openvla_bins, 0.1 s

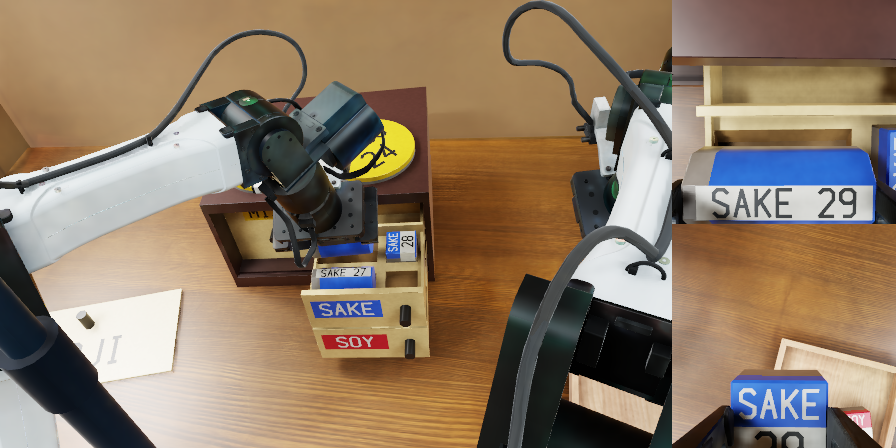R 289 1 619, 15 27 95, 99 -10 -13, 37. L 3 17 731, 25 36 90, 97 -10 -23, 76. Camera 700, -16 -69 -71

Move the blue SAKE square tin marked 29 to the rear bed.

128 128 128 128 128 128 0 130 128 131 129 128 128 93
